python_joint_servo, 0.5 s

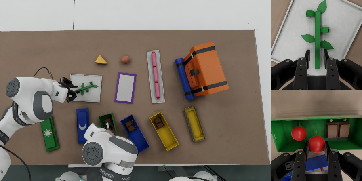R joints 28 22 31 -110 -16 128 -32, 321 121 58, 0 0 -100, 98 20 0, 35. L joints 0 10 -8 -129 -23 144 83, 561 337 35, 10 -24 -96, -94 -35 -1, 30. Camera 450 -11 870, 12 1 -99, -1 -100 -1
right.servo_j([0.493, 0.382, 0.544, -1.913, -0.288, 2.231, -0.564])
right.gripper.move(0.035)
left.servo_j([0.003, 0.179, -0.144, -2.255, -0.395, 2.520, 1.447])
left.gripper.move(0.030)

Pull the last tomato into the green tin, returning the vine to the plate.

right.servo_j([0.504, 0.425, 0.534, -1.899, -0.316, 2.251, -0.567])
right.gripper.move(0.000)
left.servo_j([0.012, 0.131, -0.130, -2.252, -0.379, 2.454, 1.436])
